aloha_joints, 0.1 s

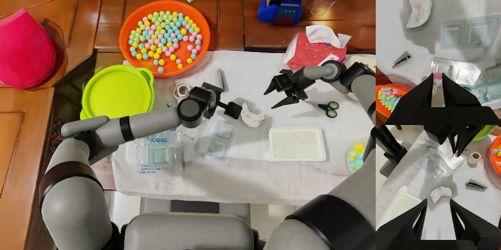R joints -65 47 -88 -52 37 -46 -75, 402 -236 146, -28 61 -74, 91 42 0, 49. L joints -35 25 -68 -115 -50 51 -80, 388 -37 98, 10 -9 -99, -92 38 -13, 19. Camera 86 -13 907, 28 5 -96, 4 -100 -4
[-0.619, 0.441, -1.195, -2.010, -0.865, 0.887, -1.401, 0.21, -1.127, 0.818, -1.529, -0.910, 0.640, -0.800, -1.315, 0.55]

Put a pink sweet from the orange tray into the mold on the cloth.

[-0.703, 0.334, -1.336, -1.977, -0.858, 0.799, -1.469, 0.08, -1.127, 0.818, -1.529, -0.910, 0.640, -0.800, -1.315, 0.56]
